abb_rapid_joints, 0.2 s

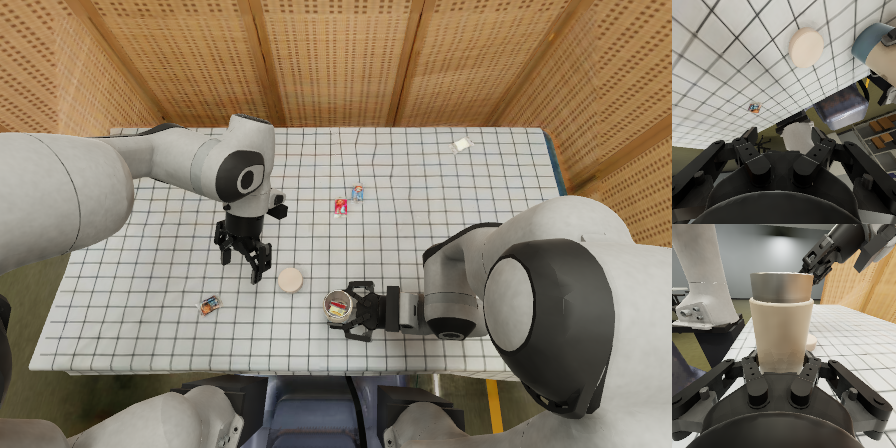R joints -9 24 6 -160 90 108 131, 257 -32 64, 2 97 -26, 100 -2 0, 60. L joints 32 12 -46 -133 7 98 -32, 315 179 153, -66 16 -73, -46 -86 22, 85. Camera 167 -49 854, 36 3 -93, 7 -100 -1
T_ROB_R: MoveAbsJ [-8.8,24.2,6.4,-160.0,89.9,107.6,130.6], vmax, fine, tool0;
T_ROB_R: g_MoveTo 59.8;
T_ROB_L: MoveAbsJ [31.9,12.2,-45.6,-132.9,7.3,97.9,-32.1], vmax, fine, tool0;
T_ROB_L: g_MoveTo 84.9;

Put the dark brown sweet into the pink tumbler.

T_ROB_R: g_MoveTo 19.9;
T_ROB_L: MoveAbsJ [33.9,6.9,-43.9,-139.6,8.0,107.5,-24.1], vmax, fine, tool0;
T_ROB_L: g_MoveTo 85.0;
